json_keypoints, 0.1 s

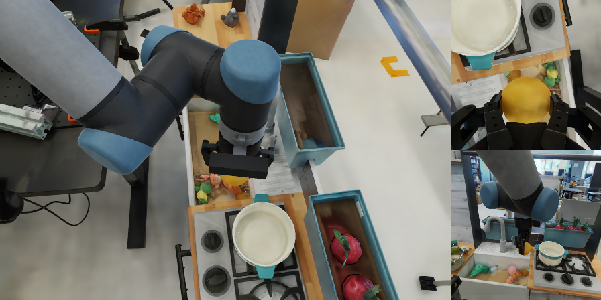R 618 -251 111, -4 -7 -100, -99 15 3, 53. Camera 580 -488 669, 3 46 -89, 100 -5 1
{"arm": {"points": [622.9, -243.0, 230.6, 654.3, -256.4, 109.9, 582.2, -245.6, 112.0]}}

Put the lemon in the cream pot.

{"arm": {"points": [621.4, -247.8, 307.2, 635.9, -255.2, 187.2, 604.0, -247.8, 187.3]}}
